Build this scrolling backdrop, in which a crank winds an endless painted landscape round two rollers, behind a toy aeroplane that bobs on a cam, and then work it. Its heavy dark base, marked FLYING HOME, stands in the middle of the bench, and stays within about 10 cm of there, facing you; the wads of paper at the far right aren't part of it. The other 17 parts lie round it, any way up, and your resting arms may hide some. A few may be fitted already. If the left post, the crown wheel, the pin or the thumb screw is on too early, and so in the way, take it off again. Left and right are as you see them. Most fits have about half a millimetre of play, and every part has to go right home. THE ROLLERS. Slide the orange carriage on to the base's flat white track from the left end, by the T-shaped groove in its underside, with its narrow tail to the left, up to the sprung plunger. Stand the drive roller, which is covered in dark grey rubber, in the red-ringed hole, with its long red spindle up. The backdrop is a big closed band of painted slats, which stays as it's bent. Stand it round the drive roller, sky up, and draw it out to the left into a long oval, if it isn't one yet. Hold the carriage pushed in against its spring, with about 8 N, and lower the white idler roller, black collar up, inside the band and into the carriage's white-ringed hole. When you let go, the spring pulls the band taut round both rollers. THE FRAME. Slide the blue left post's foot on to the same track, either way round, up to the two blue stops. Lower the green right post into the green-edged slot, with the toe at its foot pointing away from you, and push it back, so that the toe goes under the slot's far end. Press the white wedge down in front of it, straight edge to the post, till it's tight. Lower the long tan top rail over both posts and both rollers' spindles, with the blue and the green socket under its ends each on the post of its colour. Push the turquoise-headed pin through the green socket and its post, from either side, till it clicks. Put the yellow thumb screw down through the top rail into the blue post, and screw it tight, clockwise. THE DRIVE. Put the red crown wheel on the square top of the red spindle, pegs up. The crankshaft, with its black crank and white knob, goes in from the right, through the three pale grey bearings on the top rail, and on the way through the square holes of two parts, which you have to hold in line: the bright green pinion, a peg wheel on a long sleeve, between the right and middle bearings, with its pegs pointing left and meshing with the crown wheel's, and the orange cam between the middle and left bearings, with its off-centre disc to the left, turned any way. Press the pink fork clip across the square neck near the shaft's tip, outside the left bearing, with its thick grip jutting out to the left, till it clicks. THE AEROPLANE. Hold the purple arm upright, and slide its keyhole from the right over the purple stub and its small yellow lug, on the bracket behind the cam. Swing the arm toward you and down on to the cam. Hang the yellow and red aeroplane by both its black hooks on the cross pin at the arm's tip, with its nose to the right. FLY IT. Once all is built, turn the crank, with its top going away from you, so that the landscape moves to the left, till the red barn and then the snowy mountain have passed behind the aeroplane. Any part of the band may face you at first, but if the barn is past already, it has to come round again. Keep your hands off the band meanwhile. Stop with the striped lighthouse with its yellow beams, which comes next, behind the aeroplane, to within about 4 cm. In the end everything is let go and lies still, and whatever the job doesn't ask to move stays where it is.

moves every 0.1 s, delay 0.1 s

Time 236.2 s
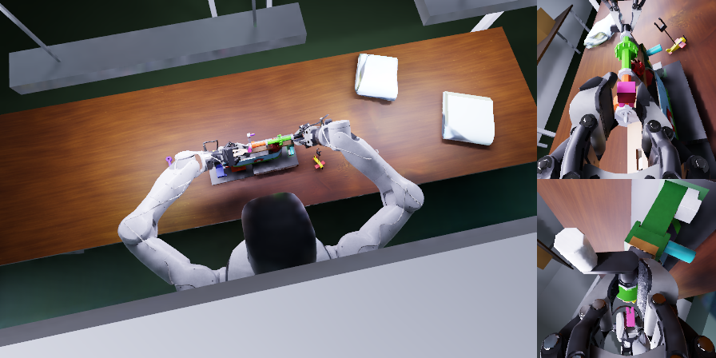C577 R528810368445578530520547414018e618768293 L481797349594514531520551416017e391759262

hold
hold
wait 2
L499504502
L497508504
L498509505
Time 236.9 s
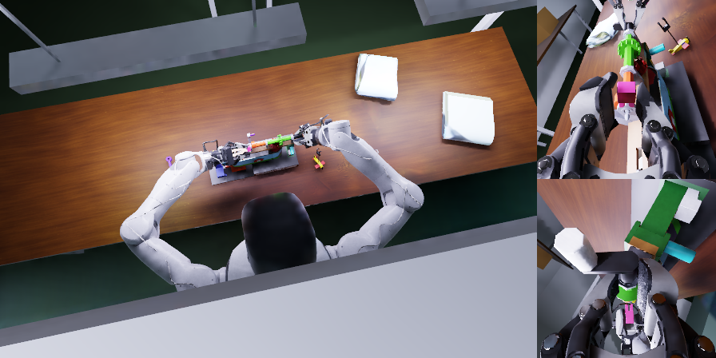C577 R528810368445578530520547414018e618768293 L480799350594512532522550416017e392762262

L500508504
L501505502
L500505502
L499506503
L499508503
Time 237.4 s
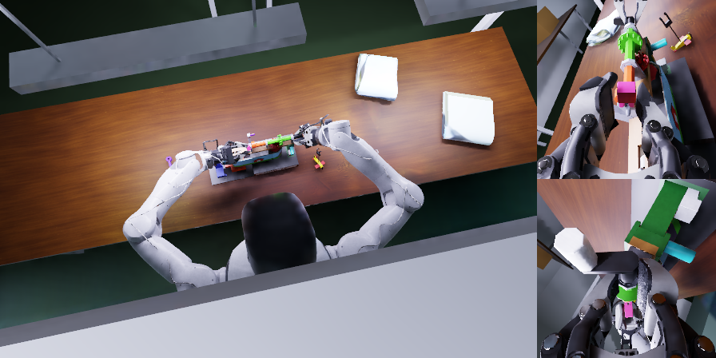C577 R528810368445578530520547414018e618768293 L480801352594512532523550416017e393763263

L499508504
L500505503
L500503502
hold
hold
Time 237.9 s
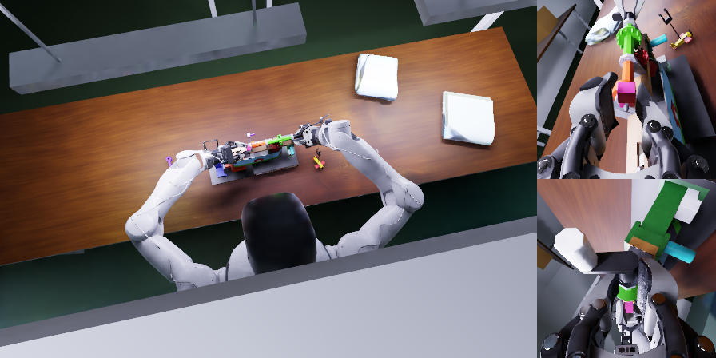C577 R528810368445578530520547414018e618768293 L479803353594512532522550416017e395764264

L500503502
L499505503
L499506503
L499508504
L499505502
L500503501
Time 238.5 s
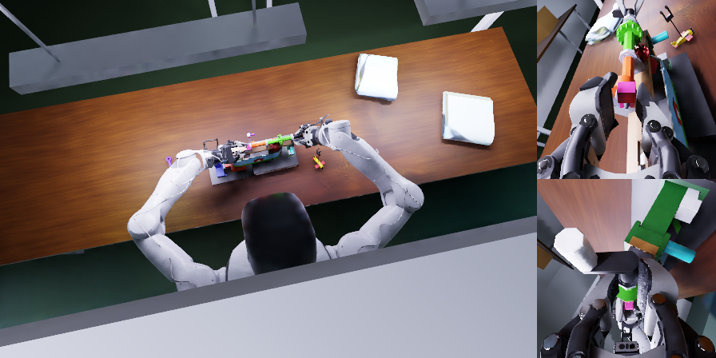C577 R528810368445578530520547414018e618768293 L479805354594511532523550416017e396765265

L500503501
L500503501
L500503501
L500503501
L500503501
L500503501
L500503501
L500503501
L500503501
L500503501
L500503501
L500503501499500501523
L500503501499500501523
L499501500499500501516
